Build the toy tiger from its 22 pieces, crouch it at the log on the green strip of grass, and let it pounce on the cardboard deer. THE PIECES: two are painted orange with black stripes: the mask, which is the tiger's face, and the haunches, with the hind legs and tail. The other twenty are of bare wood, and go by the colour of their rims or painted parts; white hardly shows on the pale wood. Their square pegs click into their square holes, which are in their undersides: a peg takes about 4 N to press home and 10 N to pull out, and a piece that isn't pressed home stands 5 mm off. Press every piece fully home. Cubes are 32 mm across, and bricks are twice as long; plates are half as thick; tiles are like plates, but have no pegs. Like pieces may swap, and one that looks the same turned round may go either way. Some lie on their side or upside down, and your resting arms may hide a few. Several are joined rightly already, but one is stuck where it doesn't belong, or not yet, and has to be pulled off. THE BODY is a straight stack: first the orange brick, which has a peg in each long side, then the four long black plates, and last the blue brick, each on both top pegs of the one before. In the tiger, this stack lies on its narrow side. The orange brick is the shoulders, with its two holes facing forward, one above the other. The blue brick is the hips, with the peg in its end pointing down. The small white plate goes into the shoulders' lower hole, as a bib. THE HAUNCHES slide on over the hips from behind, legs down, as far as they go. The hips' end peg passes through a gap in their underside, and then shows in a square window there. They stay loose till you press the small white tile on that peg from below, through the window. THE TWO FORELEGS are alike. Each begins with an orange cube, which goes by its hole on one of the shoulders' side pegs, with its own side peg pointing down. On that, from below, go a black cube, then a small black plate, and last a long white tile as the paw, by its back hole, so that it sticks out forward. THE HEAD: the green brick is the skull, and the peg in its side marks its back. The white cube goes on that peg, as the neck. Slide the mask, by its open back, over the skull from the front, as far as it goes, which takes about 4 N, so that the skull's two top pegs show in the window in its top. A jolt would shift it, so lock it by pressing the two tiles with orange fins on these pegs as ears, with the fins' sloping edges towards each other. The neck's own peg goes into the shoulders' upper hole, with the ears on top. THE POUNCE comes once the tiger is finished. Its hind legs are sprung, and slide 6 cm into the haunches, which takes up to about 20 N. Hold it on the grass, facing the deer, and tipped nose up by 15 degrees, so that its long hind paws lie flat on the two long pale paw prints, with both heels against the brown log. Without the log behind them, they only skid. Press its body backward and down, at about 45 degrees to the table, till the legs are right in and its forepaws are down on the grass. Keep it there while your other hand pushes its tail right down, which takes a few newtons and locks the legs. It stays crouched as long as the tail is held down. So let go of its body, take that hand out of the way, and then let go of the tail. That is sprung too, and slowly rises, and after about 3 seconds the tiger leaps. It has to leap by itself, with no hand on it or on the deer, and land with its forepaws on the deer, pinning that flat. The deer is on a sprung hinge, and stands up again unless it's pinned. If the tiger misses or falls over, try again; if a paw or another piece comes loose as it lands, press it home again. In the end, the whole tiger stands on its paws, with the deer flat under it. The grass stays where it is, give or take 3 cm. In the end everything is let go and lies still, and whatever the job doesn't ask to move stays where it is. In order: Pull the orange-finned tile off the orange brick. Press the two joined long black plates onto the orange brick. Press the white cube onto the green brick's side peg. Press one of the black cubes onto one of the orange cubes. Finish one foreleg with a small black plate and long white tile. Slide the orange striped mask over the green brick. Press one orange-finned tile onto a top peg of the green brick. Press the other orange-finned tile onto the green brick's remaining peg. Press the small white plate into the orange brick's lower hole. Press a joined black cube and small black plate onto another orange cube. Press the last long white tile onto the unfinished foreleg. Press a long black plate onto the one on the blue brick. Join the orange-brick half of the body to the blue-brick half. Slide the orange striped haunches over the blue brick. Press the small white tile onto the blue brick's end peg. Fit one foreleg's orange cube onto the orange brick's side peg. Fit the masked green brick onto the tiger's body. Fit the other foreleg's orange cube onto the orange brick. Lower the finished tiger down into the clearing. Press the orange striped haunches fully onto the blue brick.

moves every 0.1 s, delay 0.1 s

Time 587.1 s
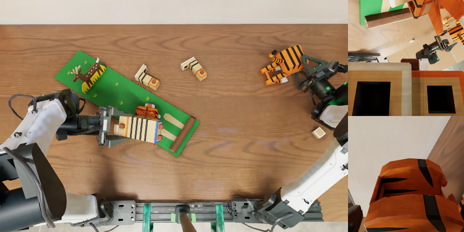C571 R614674361452507588527596507092 L471661294590543508512459590063

R497501499
R497501498
R497501498
R497501498
R497501498
R497501498
R497501499
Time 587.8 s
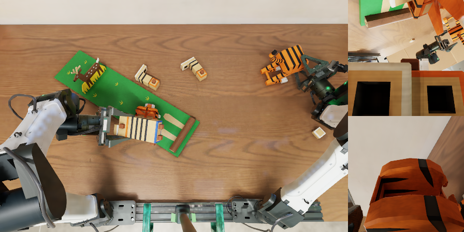C571 R614674361452507587528596507092 L471661294590543508512459590063

R498501499
hold
hold
hold
